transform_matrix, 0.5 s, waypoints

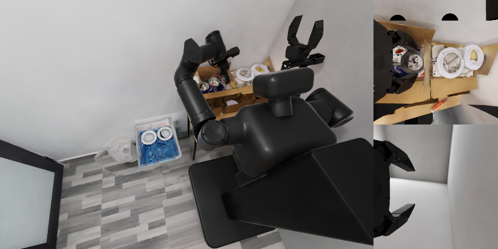R 328 -239 608, 28 11 95, 96 -11 -27, 107. L 509 -71 145, 0 -35 -94, -100 0 0, 81. Camera -206 369 885, 49 -11 -86, -23 -97 0
right matrix: -0.072 0.957 0.281 0.328 -0.989 -0.106 0.107 -0.239 0.132 -0.270 0.954 0.608; gripper: 0.107
left matrix: -0.003 -1.000 0.000 0.509 -0.937 0.003 -0.349 -0.071 0.348 -0.001 -0.937 0.145; gripper: 0.081

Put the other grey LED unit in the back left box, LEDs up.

right matrix: -0.072 0.957 0.281 0.328 -0.989 -0.106 0.106 -0.240 0.131 -0.270 0.954 0.608
left matrix: -0.002 -1.000 0.000 0.510 -0.940 0.002 -0.341 -0.082 0.341 -0.001 -0.940 0.136; gripper: 0.060
